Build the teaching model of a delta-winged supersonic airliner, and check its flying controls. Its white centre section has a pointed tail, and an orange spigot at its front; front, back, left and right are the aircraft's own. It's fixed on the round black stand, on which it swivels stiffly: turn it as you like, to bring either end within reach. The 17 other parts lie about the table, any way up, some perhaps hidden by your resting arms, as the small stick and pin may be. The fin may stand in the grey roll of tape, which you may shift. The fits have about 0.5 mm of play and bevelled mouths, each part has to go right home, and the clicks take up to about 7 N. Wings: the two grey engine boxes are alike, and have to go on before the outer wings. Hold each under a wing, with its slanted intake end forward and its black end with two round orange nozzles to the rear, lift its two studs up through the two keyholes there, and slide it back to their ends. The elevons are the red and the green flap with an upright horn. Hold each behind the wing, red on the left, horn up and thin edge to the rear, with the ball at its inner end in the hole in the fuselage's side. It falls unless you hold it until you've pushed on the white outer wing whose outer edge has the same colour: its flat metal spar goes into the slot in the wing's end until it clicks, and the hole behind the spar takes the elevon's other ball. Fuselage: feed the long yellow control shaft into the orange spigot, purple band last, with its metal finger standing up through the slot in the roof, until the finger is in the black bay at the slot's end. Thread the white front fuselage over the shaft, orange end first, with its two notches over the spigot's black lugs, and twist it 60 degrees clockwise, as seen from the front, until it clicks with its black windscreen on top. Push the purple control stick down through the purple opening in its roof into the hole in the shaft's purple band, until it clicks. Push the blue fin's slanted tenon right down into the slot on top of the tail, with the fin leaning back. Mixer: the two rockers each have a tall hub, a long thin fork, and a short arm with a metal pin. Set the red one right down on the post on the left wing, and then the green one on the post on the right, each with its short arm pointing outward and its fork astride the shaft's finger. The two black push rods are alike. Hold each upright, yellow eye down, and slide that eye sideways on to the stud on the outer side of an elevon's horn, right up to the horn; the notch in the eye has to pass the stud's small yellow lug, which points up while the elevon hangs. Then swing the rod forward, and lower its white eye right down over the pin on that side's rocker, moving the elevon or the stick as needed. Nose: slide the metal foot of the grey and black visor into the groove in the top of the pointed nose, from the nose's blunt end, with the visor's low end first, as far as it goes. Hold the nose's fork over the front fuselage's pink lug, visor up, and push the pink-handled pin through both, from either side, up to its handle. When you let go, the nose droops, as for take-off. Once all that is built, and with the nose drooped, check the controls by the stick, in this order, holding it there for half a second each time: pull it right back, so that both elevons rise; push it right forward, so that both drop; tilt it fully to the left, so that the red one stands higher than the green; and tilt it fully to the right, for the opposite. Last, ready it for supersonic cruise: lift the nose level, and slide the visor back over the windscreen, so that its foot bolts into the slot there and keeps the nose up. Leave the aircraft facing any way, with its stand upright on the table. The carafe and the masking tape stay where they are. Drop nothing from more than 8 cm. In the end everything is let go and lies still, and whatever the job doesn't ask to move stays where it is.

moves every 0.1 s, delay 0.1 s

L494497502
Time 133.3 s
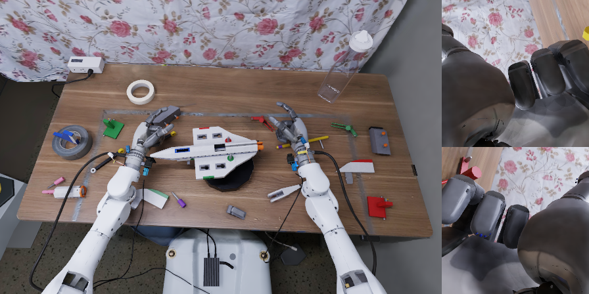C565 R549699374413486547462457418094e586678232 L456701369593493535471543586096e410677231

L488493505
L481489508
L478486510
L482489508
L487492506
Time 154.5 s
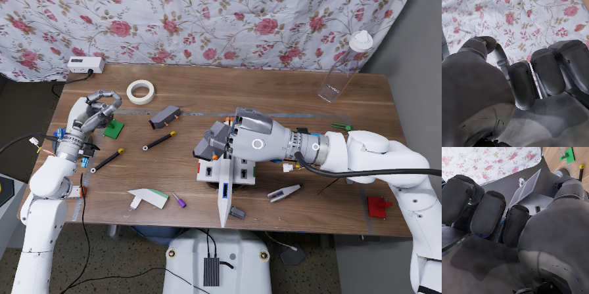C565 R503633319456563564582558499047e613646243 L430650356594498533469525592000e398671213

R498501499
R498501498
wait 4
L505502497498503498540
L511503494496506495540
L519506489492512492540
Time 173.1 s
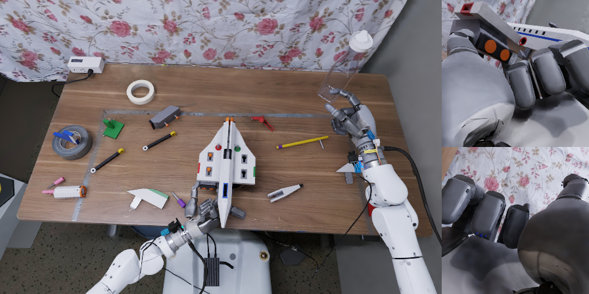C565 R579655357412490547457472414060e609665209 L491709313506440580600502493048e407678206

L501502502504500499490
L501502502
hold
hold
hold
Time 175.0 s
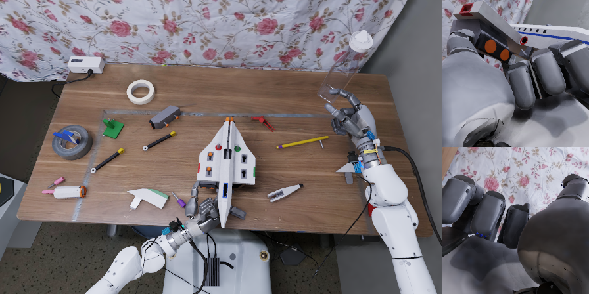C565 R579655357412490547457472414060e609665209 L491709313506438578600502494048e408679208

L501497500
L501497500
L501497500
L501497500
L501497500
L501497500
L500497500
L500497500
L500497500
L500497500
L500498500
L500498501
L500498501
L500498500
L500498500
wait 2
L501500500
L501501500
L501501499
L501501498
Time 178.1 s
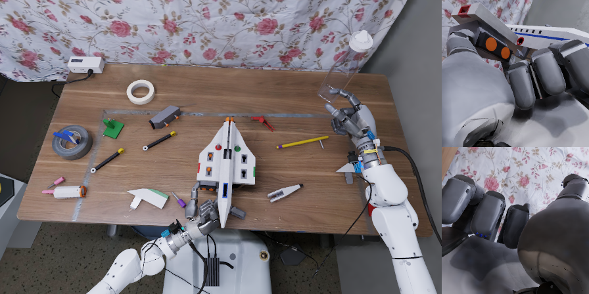C565 R579655357412490547457472414060e609665209 L491708312506438578600501494048e408678206

hold
L501501500
L503501501
L503502500
L500500500
hold
hold
hold
hold
L502501501
L503501501
L503501501
L500500500
hold
hold
hold
hold
L502501501
L503501501
L503501501
L500500500
hold
hold
hold
hold
L502501501
L503501501
L503501501
L500500500
hold
hold
hold
hold
L502501501
L503501501
L503501501
L500500500
hold
hold
hold
hold
L502501501
L503501501
L503501501
L500500500
hold
hold
hold
hold
L502501501
L503501502
L503501501
L500500500
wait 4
L501501501
L501502502
L501503503
L501504504
L501504505
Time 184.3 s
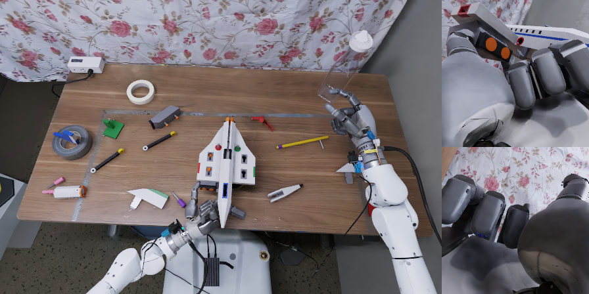C565 R579655357412490547457472414061e609665209 L491708312505438578600500493048e408679207

L501504506
L501504506
L501505507
L501505506
L501504506
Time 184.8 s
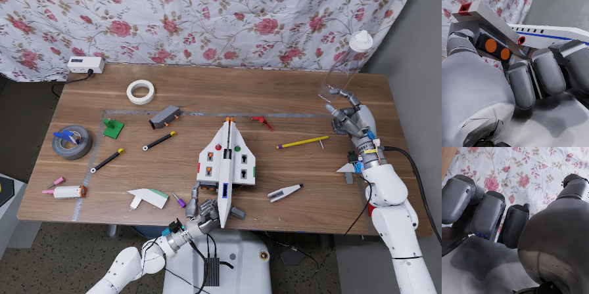C565 R579655357412490547457472414061e609665209 L491709313505438578600500493048e409679208

L500503505
L500503505
L500503504
L500503504
L500503505
L500503504
L500504504
L500506505
L500507504
L499508504
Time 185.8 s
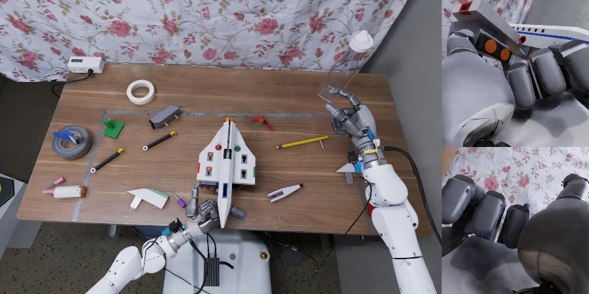C565 R579655357412490547457472414061e609665209 L491709313505437578600500493048e409679208

L499507502
L499507501
L499507501
L499508501
L499508501
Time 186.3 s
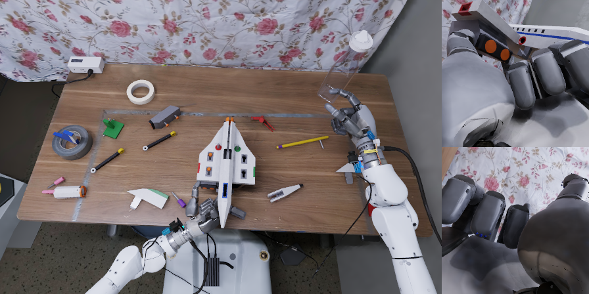C565 R579655357412490547457472414061e609665209 L491709313505437577600500493048e410679209

L499508501
L499507501
L499507501
L499507501
L499507501
L499506500500500501490
L499505500502500502490
L499505500502500502490
L499504499502501501490
L499503499
L499502500501500501490
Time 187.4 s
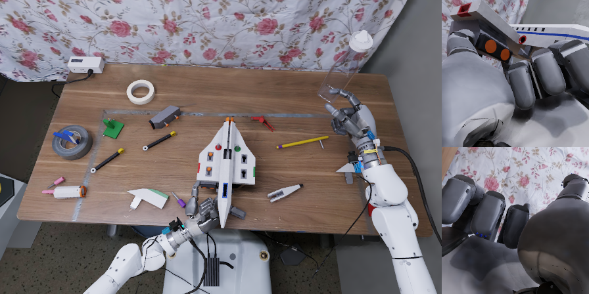C565 R579655357412490547457472414061e609665209 L491709313507434575600501492048e410680210

L499501499
L499500499
hold
hold
hold
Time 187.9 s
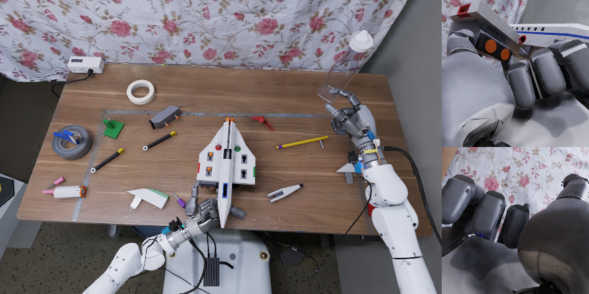C565 R579655357412490547457472414061e609665209 L491709313507433574600502492048e410680211

hold
L500501500502500500490
L501501501503500500490
L501501502
L501501502
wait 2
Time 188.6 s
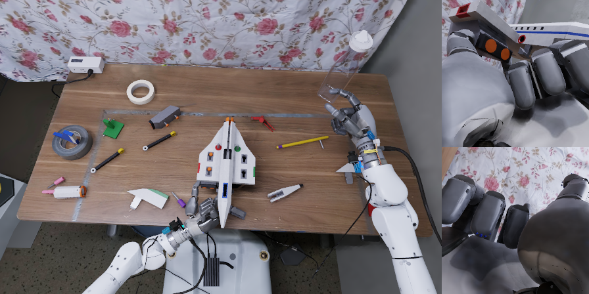C565 R579655357412490547457472414061e609665209 L491709313507432573600502492048e411680212

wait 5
L499501499
L499501498
L499501496
L499501495
L499501494
L499501495
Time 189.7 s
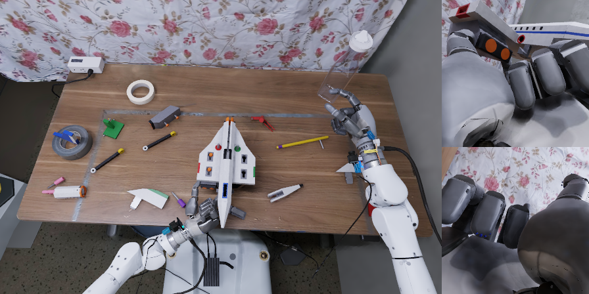C565 R579655357412490547457472414061e609665209 L491709313507431572600502492048e411680211

L499501495
L500501494
L500501493
L500501493
L500501494
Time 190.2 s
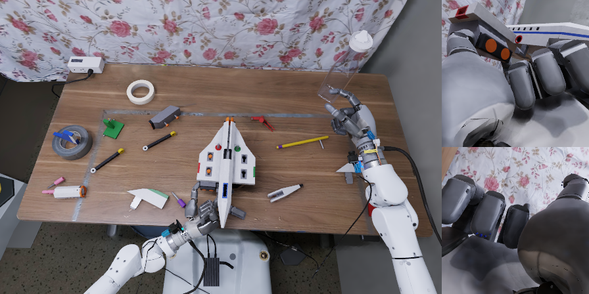C565 R579655357412490547457472414061e609665209 L491709311507431572600502492048e410680210

L500501494
L500501493
L500501493
L501501495
L501501496
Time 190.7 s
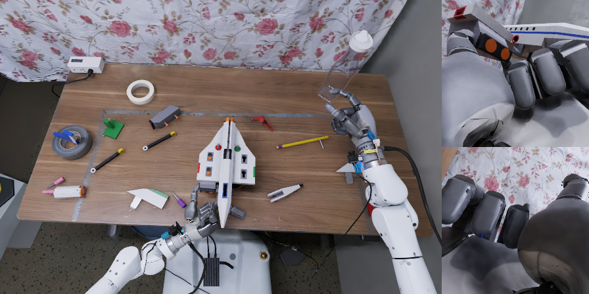C565 R579655357412490547457472414061e609665209 L491709310507431572600502492048e410679209

L500501497
L500501497
L501501497
L500500500
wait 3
L500500500500500500514
L500500500500500500512
L500500500500500500512
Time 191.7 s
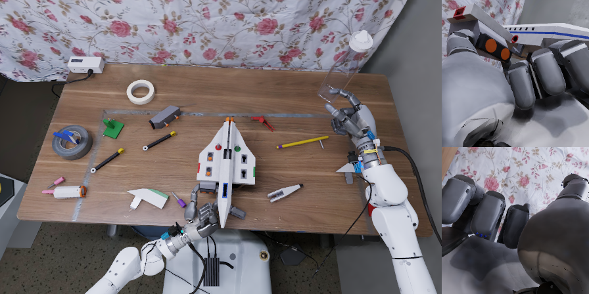C565 R579655357412490547457472414061e609665209 L491708309507431572600502492052e410679209

hold
L500502500
L500502500
L500502500
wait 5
L499506493
L499513487
L498519478499501501500
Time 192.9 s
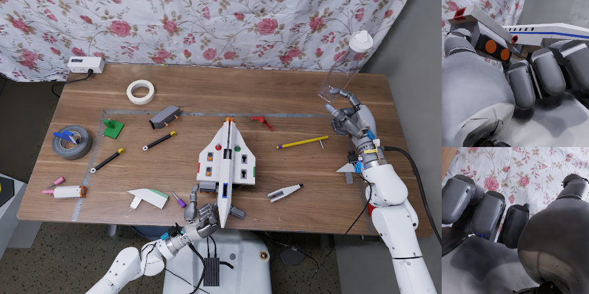C565 R579655357412490547457472414061e609665209 L490710308507431572600502493054e408678208

L496521474
L484506473500506510500
L474491474501512518500
L466479485507514524500
L469477493511516527500
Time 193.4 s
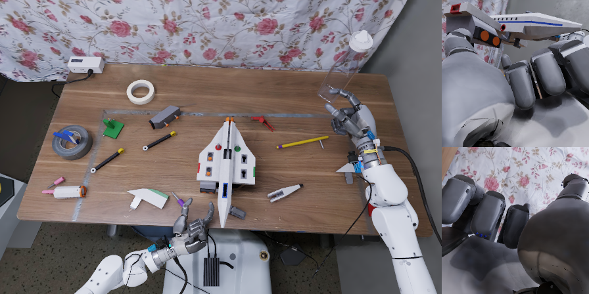C565 R579655357412490547457472414061e609665209 L482712296531433567595524480054e398670206

L475481507515516527500
L480484516518516525500
L484488527521515523500
L485490535523514522500
L485492544523513521500
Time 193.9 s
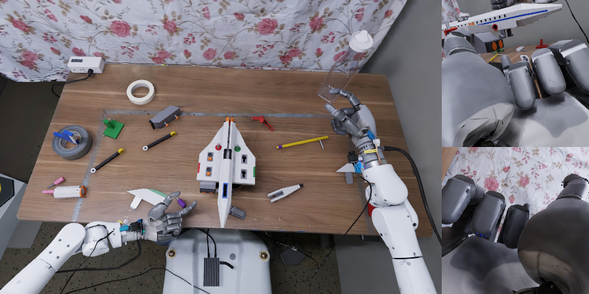C565 R579655357412490547457472414061e609665209 L472708303575441531566569472054e385656219

L486492548523514520500
L488492552522514521500
L490491554521513522500
L491491555520513523500
L492492555519514523500
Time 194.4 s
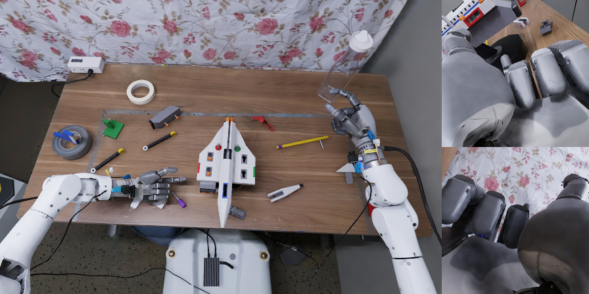C565 R579655357412490547457472414061e609665209 L465710325596473492527596491054e388652241

L494491555518513524500
L495491555517513525500
L495492553516513526500
L495492552515513526500
L496492549514512527500
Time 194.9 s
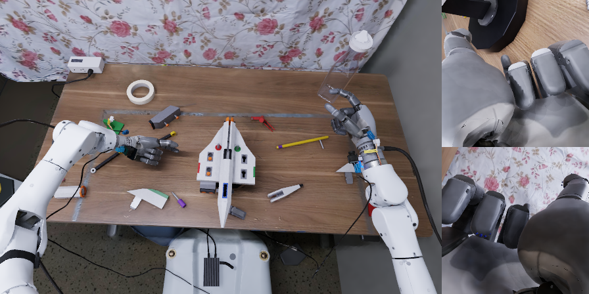C565 R579655357412490547457472414061e609665209 L460711350592523469482597519054e396642264

L496493548514512528500
L496494546513511529500
L495495544513511529500
L496495541512511530500
L495496539512510530500
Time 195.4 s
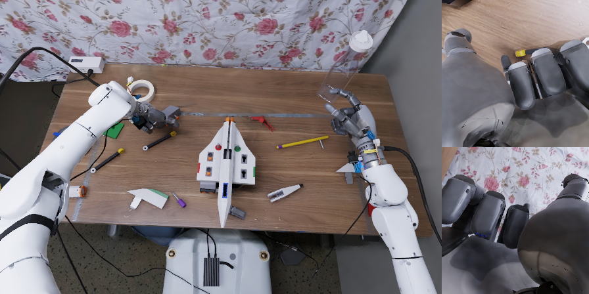C565 R579655357412490547457472414061e609665209 L456710373560572465444569546054e411631281

L495497537512510530500
L493499535512510531500
L494501531511510530500
L494502528511510529500
L493504522510509525500
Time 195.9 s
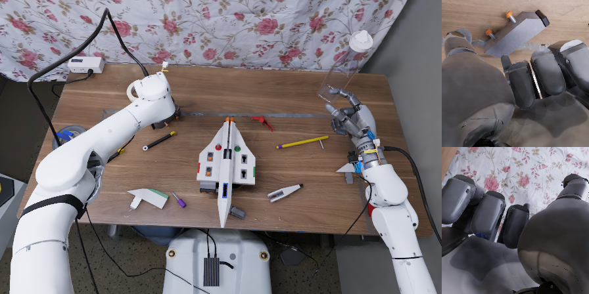C565 R579655357412490547457472414061e609665209 L453709391509597478430522568054e429626289

L494505517508507522500
L494512510505504514500
L496518504503503508500
L495521499501501504500
L497520497
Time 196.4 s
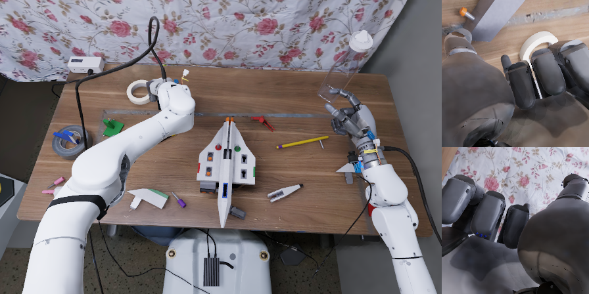C565 R579655357412490547457472414061e609665209 L451714396486598488433500575054e440630290

L499511498
L499504499
hold
hold
L496507500
L493513500500499501500
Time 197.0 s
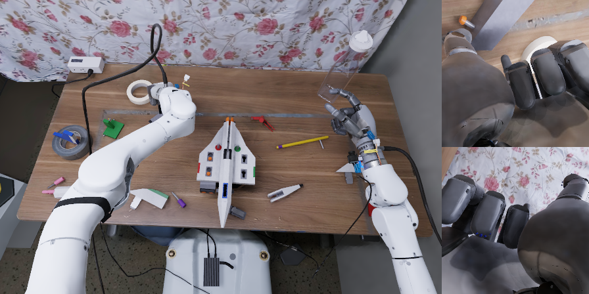C565 R579655357412490547457472414061e609665209 L451717396486598488434500575054e442633289

L492521497
L494524496
L495521495
L497516496
L499508498499499500460
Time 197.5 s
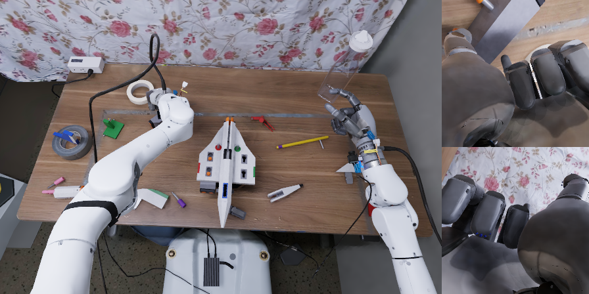C565 R579655357412490547457472414061e609665209 L448726395485598487433499574054e445636288

L500504499499499500460
L500501499500500500470
L500501499500500500470
L500501499500500500470
L500498499
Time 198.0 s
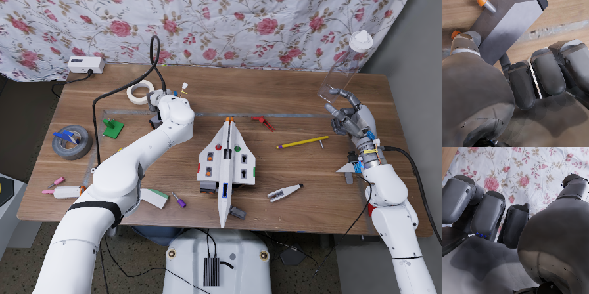C565 R579655357412490547457472414061e609665209 L448726395485598487433499574033e445636287

L500494499
L500484500
L500475502
L500471503
L500472503
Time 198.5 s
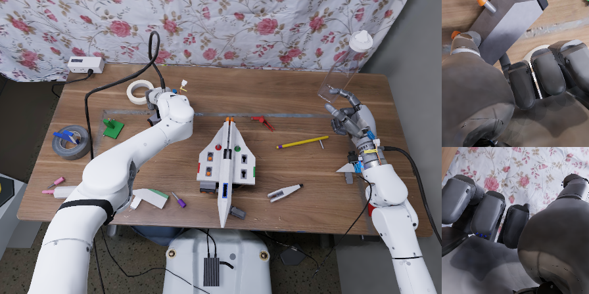C565 R579655357412490547457472414061e609665209 L448720394485598486432500574033e441634288

L500482502
L500491502
L500498501
hold
hold
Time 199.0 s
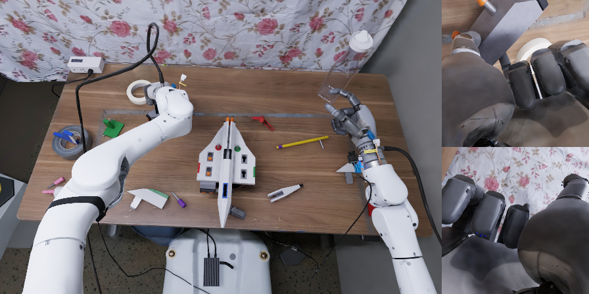C565 R579655357412490547457472414061e609665209 L448715395485598487433499574033e435631289

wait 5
L504505499499501495490e491500499
L516512498498505483490e471501496
L528505501501508470490e448501490
L532483505506507463490e437500483
L526459510510505466490e441498479
L515457510510503477490e460498483
